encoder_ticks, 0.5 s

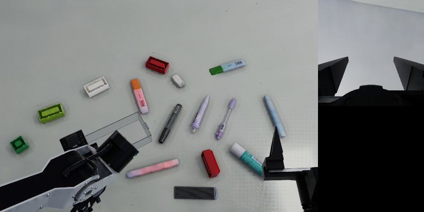R joints 4 2 1 0 8 -9, 241 -305 209, 100 -9 -2, 8 98 -16, 88. L joints -48 92 48 -32 -38 -69, 275 142 87, 59 27 -76, -41 91 1, 2. Camera 31 -16 719, 49 -3 -87, -7 -100 0
2088,2065,2058,2050,2139,1945,88,1499,3100,2596,1679,1616,1268,2

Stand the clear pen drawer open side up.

2088,2065,2058,2050,2139,1945,88,1496,3193,2529,1840,1619,1263,0
